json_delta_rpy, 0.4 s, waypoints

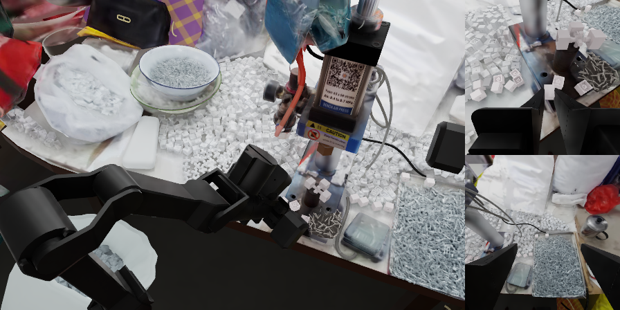R 350 -226 288, 77 0 -64, 0 -100 0, 86. L 316 54 58, 64 -38 -67, -51 -86 0, 9. Camera -113 -6 712, 60 23 -77, 36 -93 0

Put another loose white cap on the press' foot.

{"right": {"position": {"x": 0.0, "y": -0.2, "z": 0.2}, "rotation": {"roll": 0.0, "pitch": 0.0, "yaw": -0.1}}, "left": {"position": {"x": -5.3, "y": -8.5, "z": 0.0}, "rotation": {"roll": -0.1, "pitch": 0.0, "yaw": 0.4}, "grip": 0.06}}
